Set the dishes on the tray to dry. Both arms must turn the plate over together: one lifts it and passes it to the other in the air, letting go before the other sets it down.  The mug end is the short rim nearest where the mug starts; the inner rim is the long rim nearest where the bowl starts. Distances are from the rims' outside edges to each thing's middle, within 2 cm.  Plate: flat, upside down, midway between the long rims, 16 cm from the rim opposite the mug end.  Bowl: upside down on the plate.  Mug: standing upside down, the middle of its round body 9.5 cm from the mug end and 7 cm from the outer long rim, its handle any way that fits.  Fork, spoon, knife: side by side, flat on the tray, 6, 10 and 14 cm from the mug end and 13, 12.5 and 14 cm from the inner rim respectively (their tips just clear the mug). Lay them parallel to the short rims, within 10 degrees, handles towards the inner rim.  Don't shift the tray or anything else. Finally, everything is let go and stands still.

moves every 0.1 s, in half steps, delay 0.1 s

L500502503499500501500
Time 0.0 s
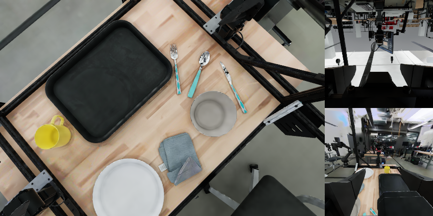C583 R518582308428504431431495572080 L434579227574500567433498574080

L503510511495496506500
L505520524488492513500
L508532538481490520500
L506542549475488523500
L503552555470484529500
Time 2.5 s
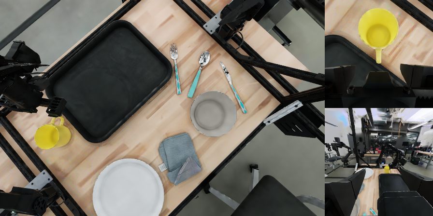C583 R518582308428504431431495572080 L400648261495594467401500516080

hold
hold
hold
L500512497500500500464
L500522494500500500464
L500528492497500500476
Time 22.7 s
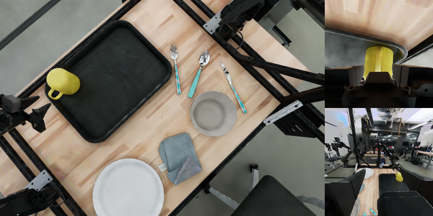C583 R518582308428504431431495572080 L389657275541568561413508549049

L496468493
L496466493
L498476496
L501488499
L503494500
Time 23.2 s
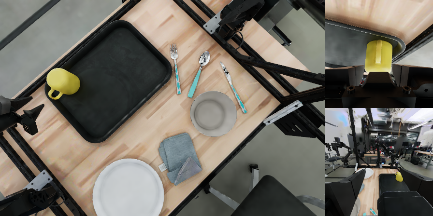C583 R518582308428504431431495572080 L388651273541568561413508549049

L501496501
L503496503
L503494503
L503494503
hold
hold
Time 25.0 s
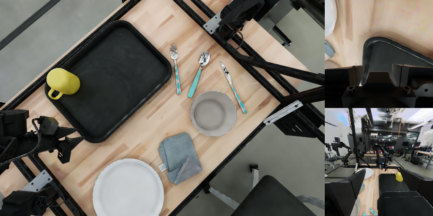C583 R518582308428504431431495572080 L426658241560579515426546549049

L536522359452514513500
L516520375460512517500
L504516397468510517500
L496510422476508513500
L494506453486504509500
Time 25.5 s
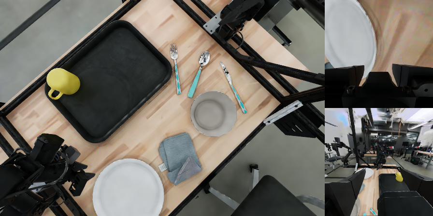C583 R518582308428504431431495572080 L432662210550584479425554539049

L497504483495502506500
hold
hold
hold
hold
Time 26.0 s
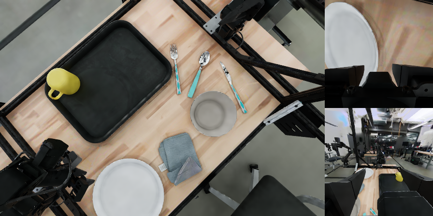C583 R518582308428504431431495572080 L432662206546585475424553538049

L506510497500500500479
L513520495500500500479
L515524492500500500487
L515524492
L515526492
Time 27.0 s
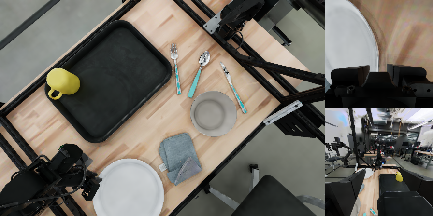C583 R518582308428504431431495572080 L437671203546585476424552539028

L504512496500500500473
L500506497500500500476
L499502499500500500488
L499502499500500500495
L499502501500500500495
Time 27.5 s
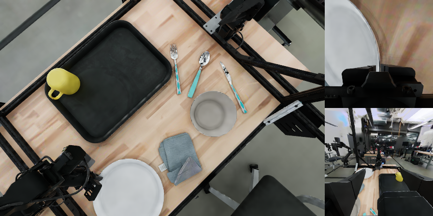C583 R518582308428504431431495572080 L438672203547585475425553538006

L497502500499500501495
L499488499504500493495
L500476500511502485495
L501470501512502481495
L504476501509502484495
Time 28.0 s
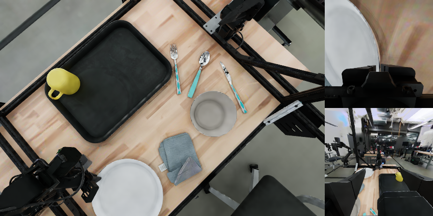C583 R518582308428504431431495572080 L438670203551583479427555541006

L503476500509502484495
L503470500509504481495
L503466500511504480495
L503474500509502484495
L503476500509502484495
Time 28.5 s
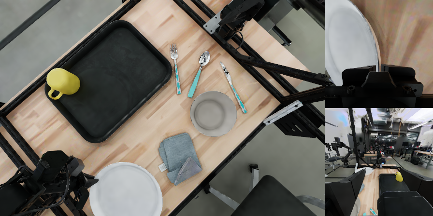C583 R518582308428504431431495572080 L438664203562577485437561548006

L503470500509502481495
L503466500512502478495
L503474500509502484495
L503488500504502493495
L501494501
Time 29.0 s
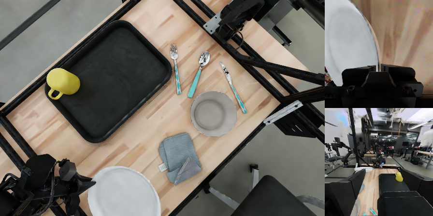C583 R518582308428504431431495572080 L438658203572569490445565553006

L501496501
L501496501
L503496500
L503496500
hold
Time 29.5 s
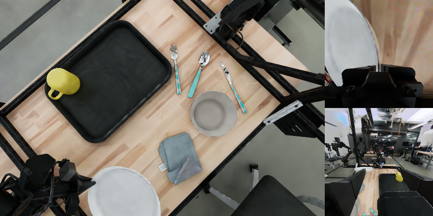C583 R518582308428504431431495572080 L439658203572569490446565554006

hold
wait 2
L502498507503500500495
L502490524511498502495
L504480551524494503495
L507468578537492507495
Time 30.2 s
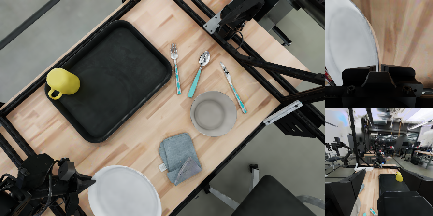C583 R518582308428504431431495572080 L439656205573568493446563556006

L509456602546488510495
L507440624553484514495
L503426643559480516495
L497410656563476518495
L490396663566474521495
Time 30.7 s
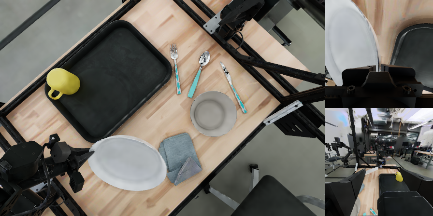C583 R518582308428504431431495572080 L441642236562571533433528568006

L480382668567468522495
L470374664563464523495
L463368654560460524495
L454364643557456524495
L446366625552454521495
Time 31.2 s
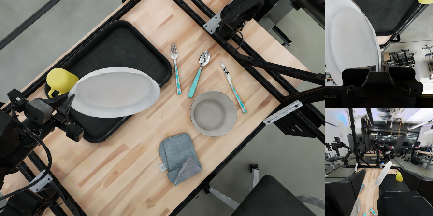C583 R518582308428504431431495572080 L435613276533549580415478548006

L441374607546454518495
L442386588540454516495
L444400571533458512495
L449416554527462509495
L457436537520468508495
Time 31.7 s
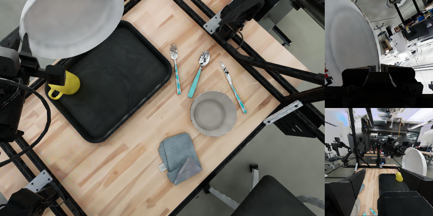C583 R518582308428504431431495572080 L422585300494519598411455504006

L470456524514476505495
L479474513507486501495
L492488506503494500495
L497496500
L499498499
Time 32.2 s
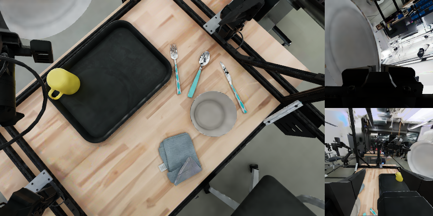C583 R518582308428504431431495572080 L417577305480510598413453487006

L499498499
L497498500
hold
L499498499
L500498500
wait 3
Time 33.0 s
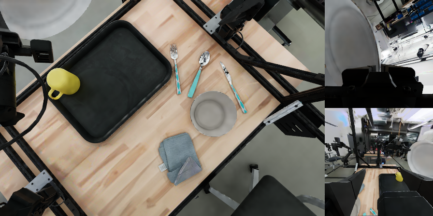C583 R518582308428504431431495572080 L417577305480510597413453487006

hold
hold
hold
R492496503501504501500
R469488509507516504500
R438476519516532507500
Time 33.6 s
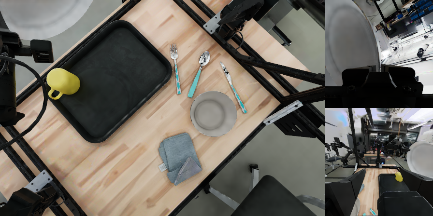C583 R517582309426504433432494574080 L417577305480510597413452487006

R410468531523546508500
R390464542529554508500
R377464552534560507500
R372470561538566503500
R375476569541568500500
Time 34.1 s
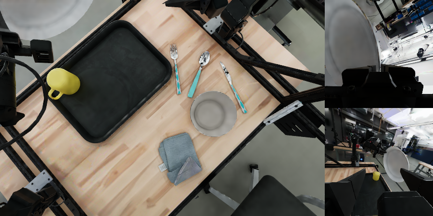C583 R495574317406510466465474590080 L417577305480510597413452487006

R383484572541564497500
R399494570538558495500
R418498561532550492500
R441504546524538492500
R466502528515522495500
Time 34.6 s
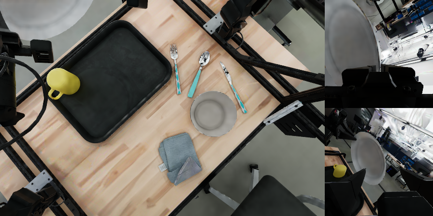C583 R466572334405516525512442581080 L417577305480510597413452487006

R486502512507508498500
R497500503
hold
hold
hold
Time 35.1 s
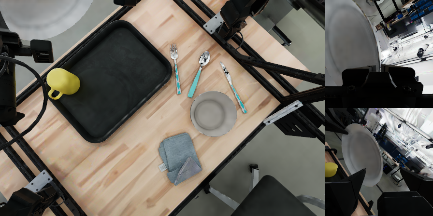C583 R463572336407516532516438577080 L417577305480510597413452487006

R492502503500500500460
R483502506500502500460
R479502508500502500469
R482500508500500500488
R486500506
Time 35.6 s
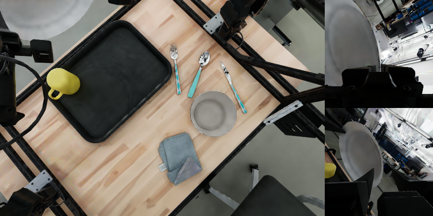C583 R460572337407516533517438577039 L417577305480510597413452487006

R487500505
R487500505
R487502505
R489502503
R492498503
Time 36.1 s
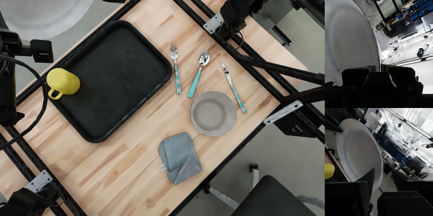C583 R457573339407516532516438577037 L417577305480510597413452487006

R492500503
R492500503
R492500503
R492500503
R492500503
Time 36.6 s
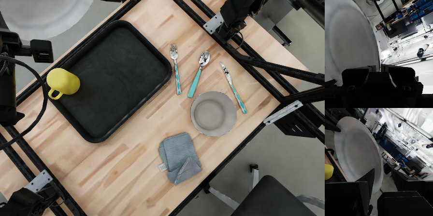C583 R455573339407516532516438577037 L417577305480510597413452487006

R496500502
R494498503
R493500502
R492500503
R492500503
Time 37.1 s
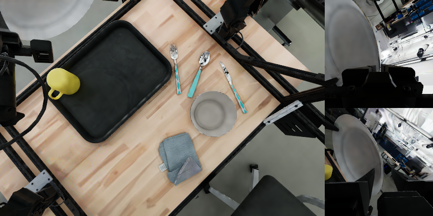C583 R453573340407516533516438577037 L417577305480510597413452487006

R494498503
R497500500500502500464
R500498500500502500464
R500500500500500500477
hold
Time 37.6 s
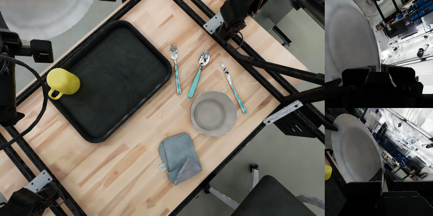C583 R452573340407516533516438577004 L417577305480510597413452487006

hold
hold
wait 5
L499500499501500499540
L500502500500500500540
L500502500500500500536
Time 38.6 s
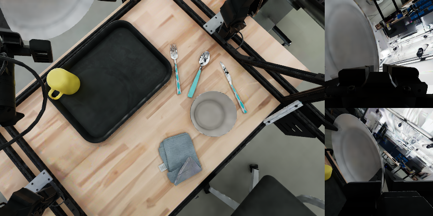C583 R452574340407516532516438577004 L417577305480509598413453486023

L500502500500500500516
L501504501499500501505
hold
hold
hold
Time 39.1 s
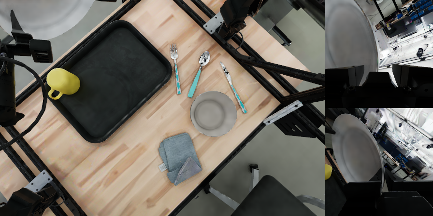C583 R452574340407516532516438577004 L417577305480509598413453487049

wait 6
L504498493501502499500
L515490475503510494500
L527480448502520489500
L537472422502530486500
L545474399502538483500
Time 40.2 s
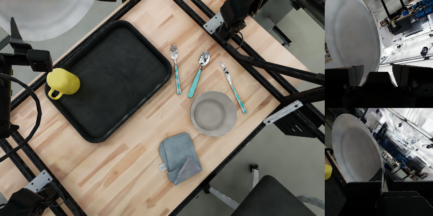C583 R452574340407516532516438577004 L420574298489509599410457494049

L546478381502546480500
L545486367501550476500
L539496356499552475500
L532508352496554475500
L525518353495554476500
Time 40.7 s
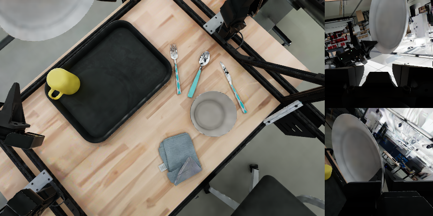C583 R452574340407516532516438577004 L431570266531507595408476531049

L520530362494552478500
L513536375492548482500
L506538391492542485500
L503534409493536488500
L502526433494526489500
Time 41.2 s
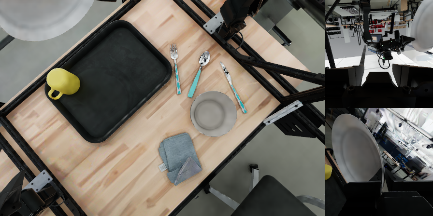C583 R452574340407516532516438577004 L434577234567502574426493567049

L500518462497516494500
L501508484499506499500
hold
hold
hold
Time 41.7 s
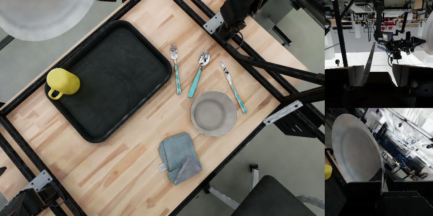C583 R452574340407516532516438577004 L434579227573501568432497573049

hold
hold
R499502499
R494508492506498500497
R488518483511494500497
R482530472517490499497
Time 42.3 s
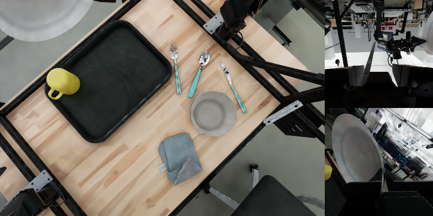C583 R452574339407515532516437576004 L434579227574501568432497574049

R479538464520488499497
R477546460525486499497
R479552455530484500497
R484556452531484502497
R490558449534484502497
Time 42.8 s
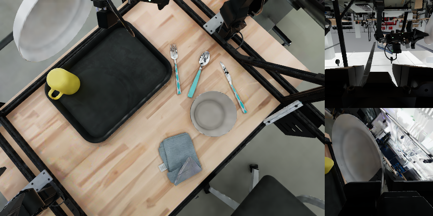C583 R447585330403509524508422562004 L434579227574501568432497574049

R498560449535484503497
R506560453537484504497
R513560457537484507497
R519558460537486507497
R524554465537488507497
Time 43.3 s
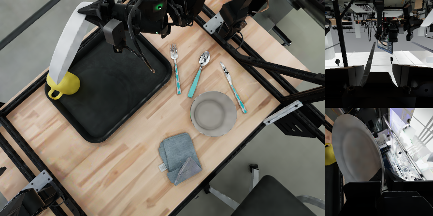C583 R447598320401501512504408539004 L434579227574501568432497574049

R529548469534488507497
R532540475530490509497
R532534481527492509497
R529528483524492509497
R525522488521494506497
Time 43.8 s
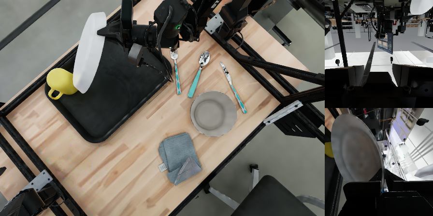C583 R455609312400491500509401510004 L434579227574501568432497574049

R521516492514496505497
R513510495509498503497
R506506497
hold
hold
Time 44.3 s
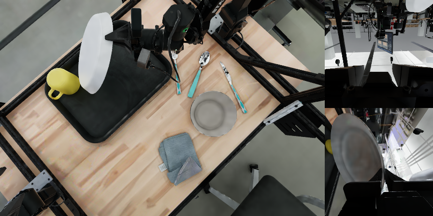C583 R458612311401488497512401502004 L434579227574501568432497574049

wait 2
R499510501
R499518499
R497524500
R497524500503498500497
R499524501
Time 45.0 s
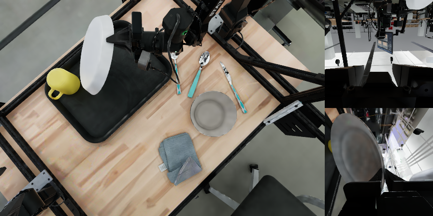C583 R458614311401488497512401502004 L434579227574501568432497574049

R500524500
R499522499
R499522499501500499497
R499522499
R497524500503498497497
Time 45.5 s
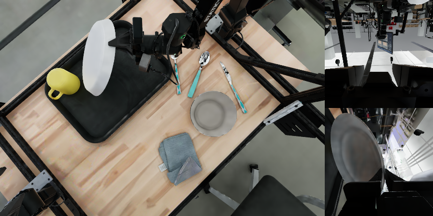C583 R458620311401488495512401501004 L434579227574501568432497574049

R506512500501498493515
R514500500501500487515
R518504498501500484517
R517514502501502484507
R516518501501500484509
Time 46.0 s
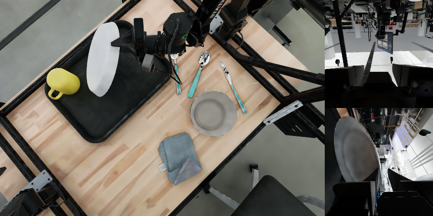C583 R460622310400496495504400500021 L434579227574501568432497574049

R516518501502500483506
R516518501502500483509
R514520502501502484506
R513518501501502484509
R513518501501502484506
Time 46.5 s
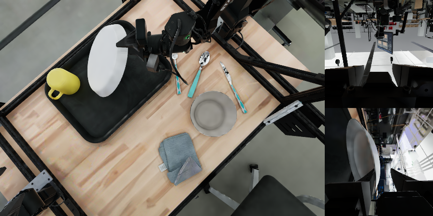C583 R464625311401509495491400499035 L434579227574501568432497574049

R511518500501500484508
R511518500501500484506
R510518501501500484509
R511516500500500486506
R510520501500502486508
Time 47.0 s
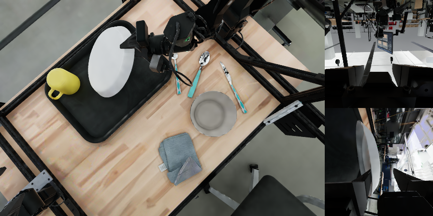C583 R467629311403522496478402499048 L434579227574501568432497574049

R508520500500500486506
R508518500501500484509
R510518501502500486506
R508520500501500487508
R508520500501500487506
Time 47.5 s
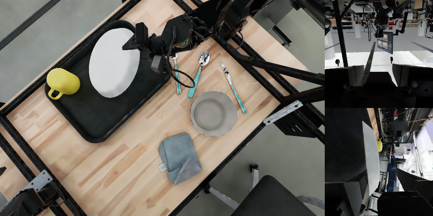C583 R469634311406534496466406499060 L434579227574501568432497574049

R506520500500500486509
R507520501500502486506
R506520500501502487508
R506520500501500487506
R504522501501500487509
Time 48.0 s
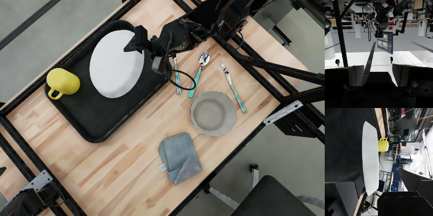C583 R471638311410544497456410499073 L434579227574501568432497574049

R504524501501500487506
R506526500501500487500
R507528501501500487500
R508528500501500487500
R508528500501500487500
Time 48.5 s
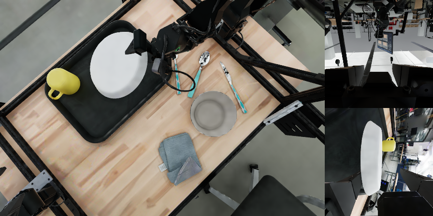C583 R472643311415552497448415499080 L434579227574501568432497574049

R506528500501500487500
R506528500501500487500
R506528503500502489500
R507528501500502489500
R506528500501500490500
